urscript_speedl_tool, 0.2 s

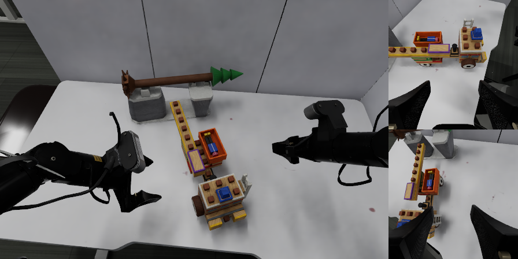R 214 474 288, -44 75 49, 89 31 34, 60. L -97 504 217, 64 75 20, 30 -1 -95, 82. Camera 697, 0 82 57, 100 0 0

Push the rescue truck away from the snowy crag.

speedl(in_tool([0.000, 0.000, 0.000, 0.00, 0.00, 0.00]), a=5) # right
rq_move(101) # right
speedl(in_tool([-0.014, -0.017, -0.019, 0.04, 0.15, 0.00]), a=5) # left
rq_move(45) # left
